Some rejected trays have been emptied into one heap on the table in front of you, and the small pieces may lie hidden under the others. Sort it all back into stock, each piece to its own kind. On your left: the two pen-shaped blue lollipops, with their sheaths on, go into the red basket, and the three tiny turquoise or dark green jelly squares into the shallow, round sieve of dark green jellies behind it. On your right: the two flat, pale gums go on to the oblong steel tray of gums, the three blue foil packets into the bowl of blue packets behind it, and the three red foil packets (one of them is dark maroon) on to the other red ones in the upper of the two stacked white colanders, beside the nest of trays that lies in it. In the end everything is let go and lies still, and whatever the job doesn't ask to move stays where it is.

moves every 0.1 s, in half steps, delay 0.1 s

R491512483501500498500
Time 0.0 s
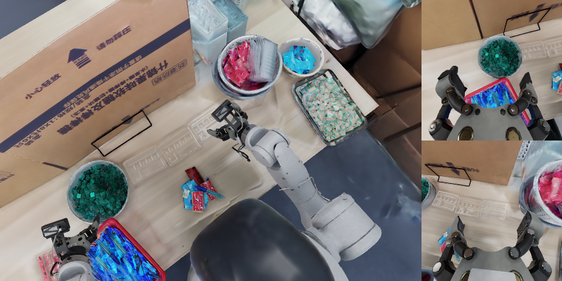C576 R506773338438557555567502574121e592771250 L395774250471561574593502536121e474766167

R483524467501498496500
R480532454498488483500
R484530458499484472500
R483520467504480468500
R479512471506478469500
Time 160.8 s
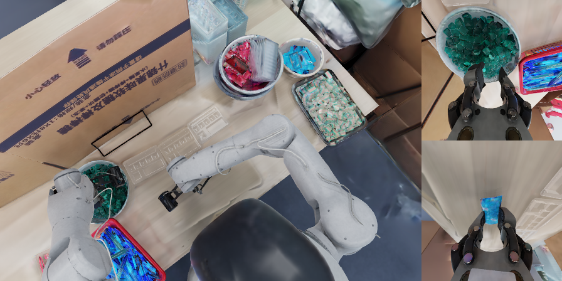C576 R481819286501600501434500575028e550721309 L402801271501600500546500411029e433683223

hold
R520496513
R540492526
R555490537500512500490
R561488539500522500490
R565488540500526500490
R564488539500528500490
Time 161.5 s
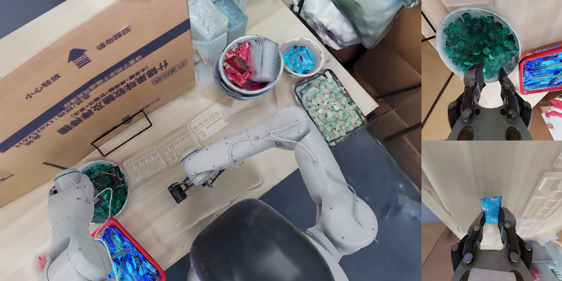C576 R493816294500600500444500583028e562719313 L402801271501600500546500411029e433683223

R562486538498528499490
R561486539498528499490
R561486542503528500490
R562488540506528499490e569496505
R562488538507528500490e569496502
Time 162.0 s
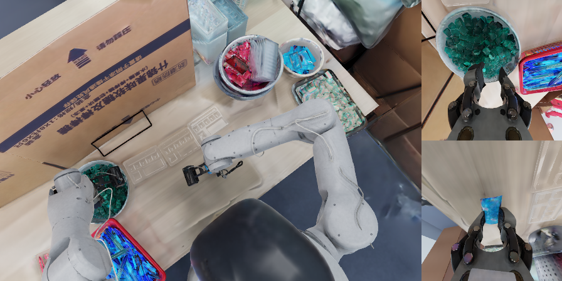C576 R508812304501600502467498594028e578716317 L402801271501600500546500411029e433683223

R563490533509528502490
R568492530508526499490
R568492532508526499490
R565490537510528500490
R565488537510528500490
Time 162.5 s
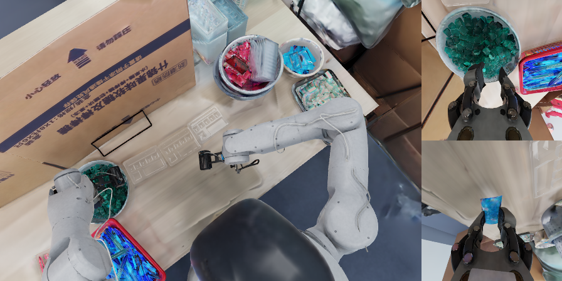C576 R524809313501599511492490599028e594713316 L402801271501600500546500411029e433683223

R563488536509526502490
R562488538510526503490
R564490539510528503490
R565490537509528505490
R565488537509526505490
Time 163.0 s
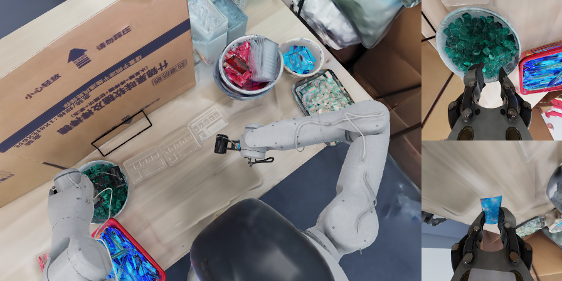C576 R539805323502598519517481597028e609711312 L402801271501600500546500411029e433683223

R563488536510526503490
R563488536511528506490
R563488536511528506490
R566488536511528506490
R563488536510526507490
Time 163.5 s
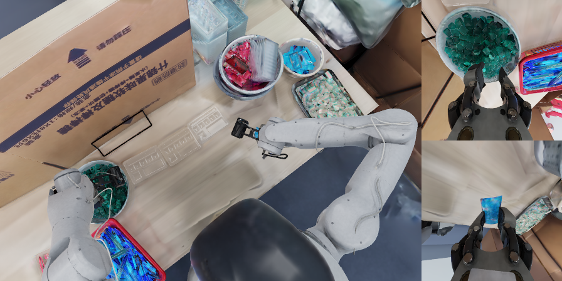C576 R554802332503596528541473587028e623708304 L402801271501600500546500411029e433683223

R565488537510526507490
R562486538511526509490
R561486539511528509490
R560488541511528509490
R557488547511528509490
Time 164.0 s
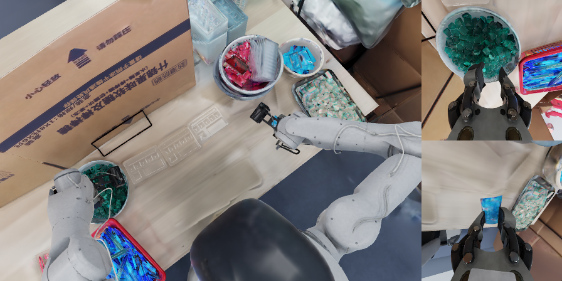C576 R569799342503593536563470572028e634705295 L402801271501600500546500411029e433683223

R558490549513528510490
R553490553513528510490
R551492552511528511490
R545490560513528513490
R545492563513528513490
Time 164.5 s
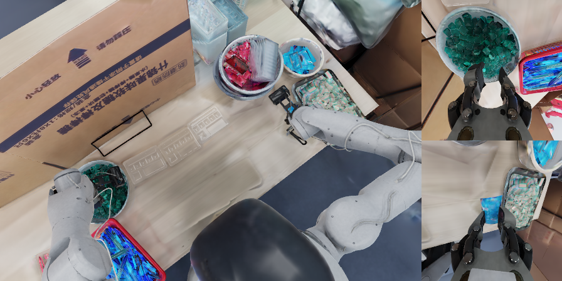C576 R581796355504589546582471550027e638704290 L402801271501600500546500411029e433683223

R538494562513528513490
R535496562512528514490
R528500565509526515490
R526500568507524513490
R519500570505516509490
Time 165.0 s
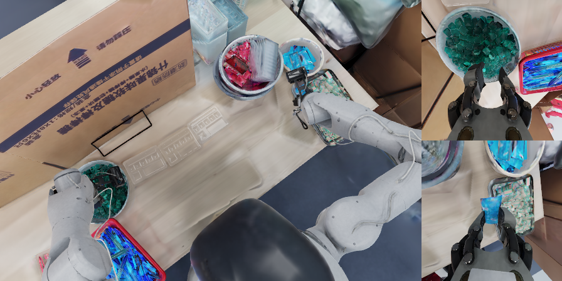C576 R589795372504585553595480525027e637704291 L402801271501600500546500411029e433683223

R515502569502510504490
R509502570
R504500574
R504500574
R504500574
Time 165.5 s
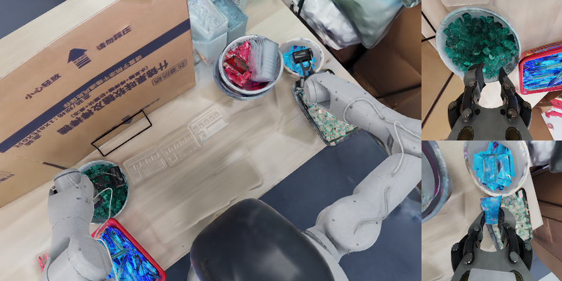C576 R592795390505584553596482521027e630706299 L402801271501600500546500411029e433683223

R504502574e461522531
R504502571e458526531
R509522560
R511524559
R504516534
